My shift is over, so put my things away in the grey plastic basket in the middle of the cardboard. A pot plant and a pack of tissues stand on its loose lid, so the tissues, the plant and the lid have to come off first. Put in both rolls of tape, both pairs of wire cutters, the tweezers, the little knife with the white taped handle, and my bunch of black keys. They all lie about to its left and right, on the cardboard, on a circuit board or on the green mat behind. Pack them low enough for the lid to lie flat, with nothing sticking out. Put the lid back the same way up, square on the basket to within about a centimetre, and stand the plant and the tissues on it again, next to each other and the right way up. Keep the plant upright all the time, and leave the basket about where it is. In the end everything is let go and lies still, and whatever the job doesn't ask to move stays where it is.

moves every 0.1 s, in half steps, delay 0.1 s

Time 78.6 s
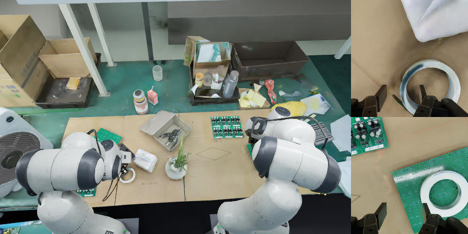C556 R630775384501600499598499483060e587633305 L423798356500600500575500434055e426633301

R663528490502478502500
R657536494502478502500
R614564504502484502500
R575590512502488502500
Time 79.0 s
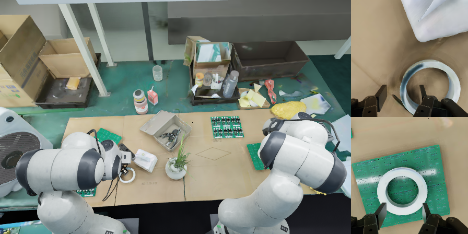C556 R654777378501600499600499493060e594636308 L423798356500600500575500434055e426633301

R539596522502492502500
R519594529502494502500
R510576531
R513560529
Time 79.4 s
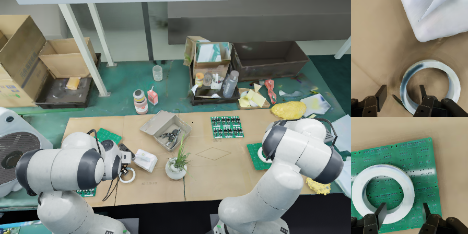C556 R659788376500600498600500496060e599641316 L423798356500600500575500434055e426633301

R515538527
R515522523506498500500
R515512523506498500500
R513510523506498500500
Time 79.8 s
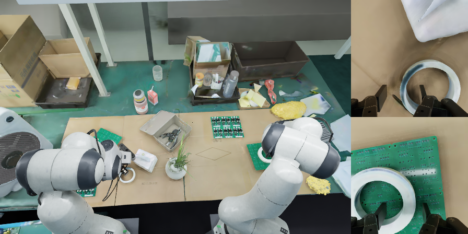C556 R659793377500600497600500496060e601644320 L423798356500600500575500434055e426633301

R513510523506498500500
R511510521506498500500
R511510521506498500500
R511510521506498500500
R511510521506498500500
R511510519506498500500
R511512517
R509510511
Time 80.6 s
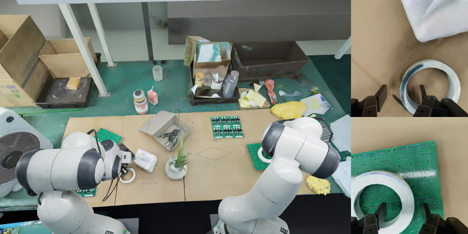C556 R660793379500600499600500497060e601644320 L423798356500600500575500434055e426633301

R506510508
R506508508
R504506508
R504506506
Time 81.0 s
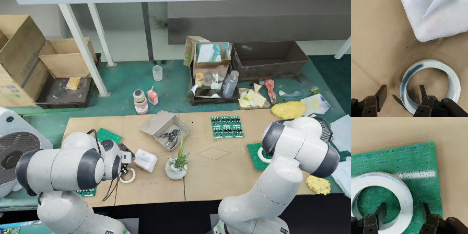C556 R660794379500600499600500497060e601645321 L423798356500600500575500434055e426633301

R504506506
R506506506
R506506506
R506506506
R504506506
R504506506
R504506506
R504504504
R504504504
R504502504
R504504504
R502504504
R502504504
R502504504
R502504504
R502504504
R502502502
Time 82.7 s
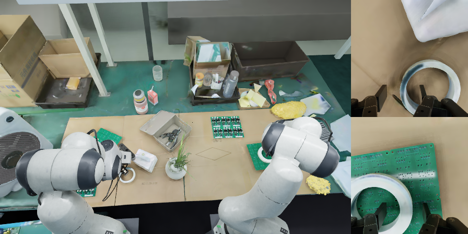C556 R660794380500600500600500497060e601645321 L423798356500600500575500434055e426633301

R502502502
hold
hold
hold
R502500500500500500460
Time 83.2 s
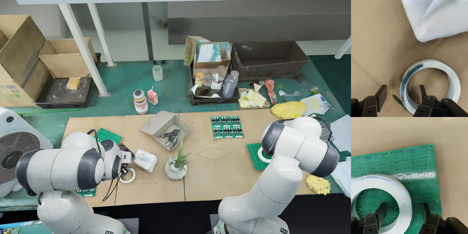C556 R660794380500600500600500497060e602646322 L423798356500600500575500434055e426633301

R502500500500500500460
R500500500500500500460
R500500500500500500460
R500500500500500500474
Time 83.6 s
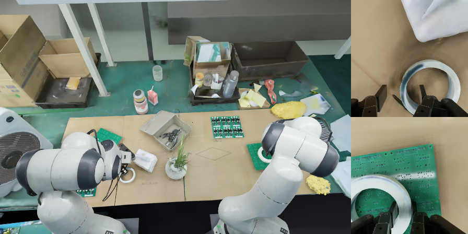C556 R661794380500600500600500497024e602646322 L423798356500600500575500434055e426633301

R500500498500500500479
R500500500500500500479
R500500500500500500479
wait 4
R496476500
R492450502
R447440513500492500490
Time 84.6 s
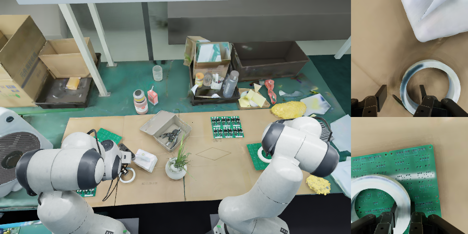C556 R661794380500600500600500497022e601645321 L423798356500600500575500434055e426633301

R403432521498486502490
R352436526498478502490
R322444525496476500490
R313452520496474500490
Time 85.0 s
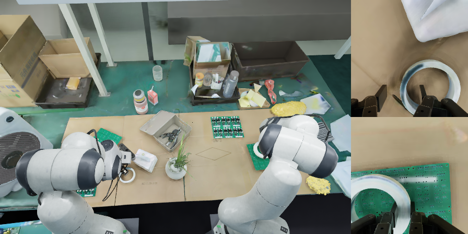C556 R650788387499600502600500505022e596642319 L423798356500600500575500434055e426633301

R315456514496474498490
R323456513496474498490
R329458513496474496490
R331458513496476496490
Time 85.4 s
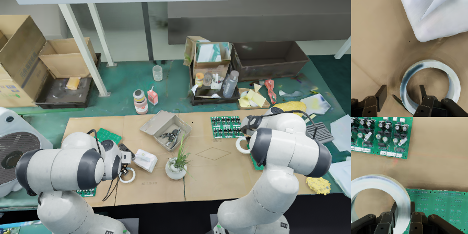C556 R622784395498600502598501520022e587638315 L423798356500600500575500434055e426633301

R333458513496476496490
R335460513496476496490
R339460516496474496490
R341460518494474496490
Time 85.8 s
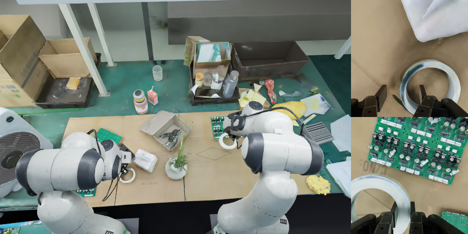C556 R595780401498600502594501534022e580636314 L423798356500600500575500434055e426633301

R345460522494474494490
R346460528496476494490
R348462532496476492490
R350466534496476492490
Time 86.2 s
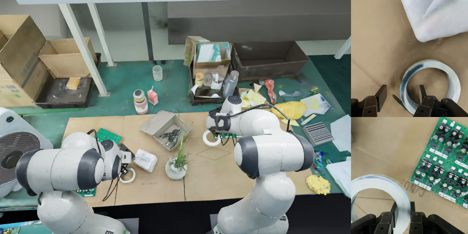C556 R568776407497600502588502547022e574636313 L423798356500600500575500434055e426633301

R350472538496476492490
R350478542496474492490
R351482544496474492490
R351482548496476492490
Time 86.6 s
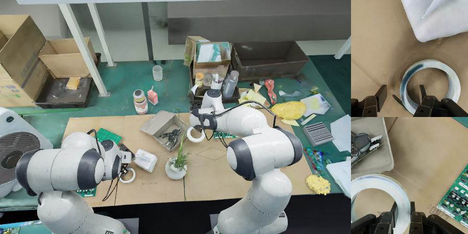C556 R542770412496600502580502560022e569637316 L423798356500600500575500434055e426633301

R351482550497476490490
R361494549499478490490
R371508547499480490490
R414548538499486490490
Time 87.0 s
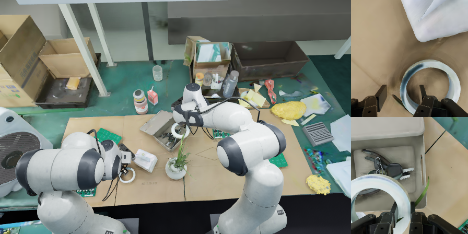C556 R518768418495600501571503570022e562642322 L423798356500600500575500434055e426633301

R451580527499492490490
R487600517499498488490
R503604514501500490490
R507584512503502490490
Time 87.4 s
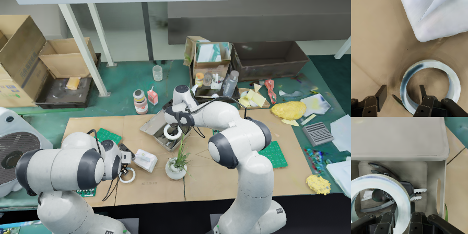C556 R508778421496600499567504574022e557650331 L423798356500600500575500434055e426633301

R509564513505502490490
R509534513505502490490
R507510510505502490490
R508496508505502490490
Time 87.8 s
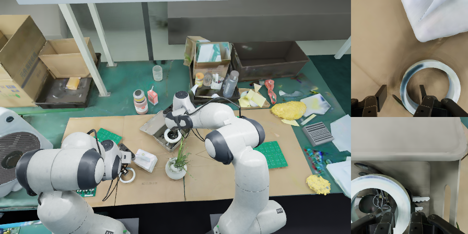C556 R508789421496600498567504574022e556655336 L423798356500600500575500434055e426633301

R508492508505502490490
R510492507505502490490
R510494503505502490490
R510496503505502490490
